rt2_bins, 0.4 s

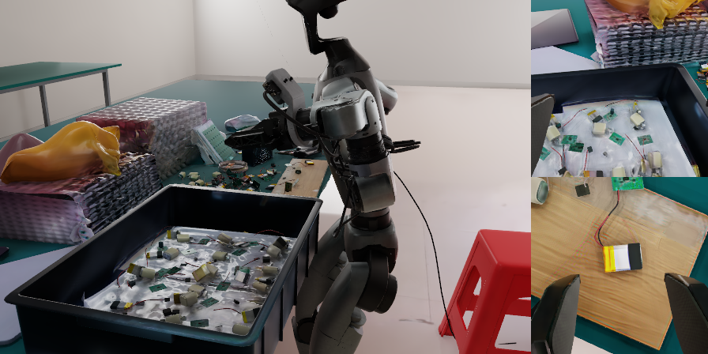R 56 -416 68, 53 18 -83, 31 -95 -1, 45. L 156 284 267, 90 -35 -25, -35 -94 2, 82. Camera 17 1053 457, 13 -94 -32, -99 -14 0

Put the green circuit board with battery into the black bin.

0 141 129 110 127 126 146 112 128 128 128 128 128 128 0
